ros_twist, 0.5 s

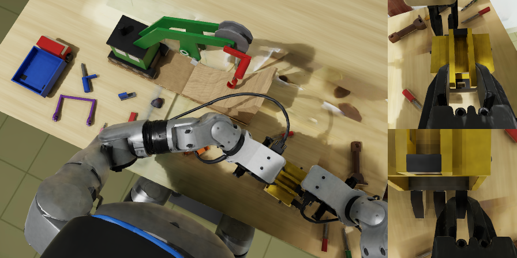R 231 -226 43, 18 44 -88, 98 -16 12, 12. L 213 -139 92, -7 -87 -49, -98 15 -12, 28. Camera 107 -5 712, 19 9 -98, 43 -90 0

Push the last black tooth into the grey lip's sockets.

right_twist: {linear: {x: -0.004, y: -0.011, z: 0.006}, angular: {x: -0.02, y: 0.00, z: -0.01}}
right_gripper: {position: 0.000}
left_twist: {linear: {x: -0.001, y: 0.000, z: -0.001}, angular: {x: 0.00, y: 0.00, z: 0.00}}
left_gripper: {position: 0.017}
